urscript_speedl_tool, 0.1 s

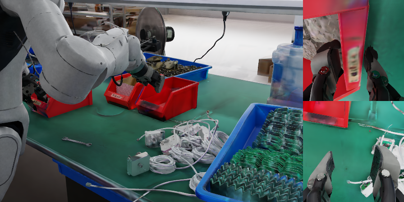R 9 334 1114, 41 64 65, 85 0 -53, 56. L -472 484 1317, 30 92 25, -60 39 -70, 33. Camera 525, 0 33 94, 100 0 0

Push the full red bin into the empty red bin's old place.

speedl(in_tool([0.000, 0.000, 0.000, 0.00, 0.00, 0.00]), a=5) # right
rq_move(136) # right
speedl(in_tool([0.004, -0.001, -0.035, -0.03, 0.00, 0.00]), a=5) # left
rq_move(255) # left
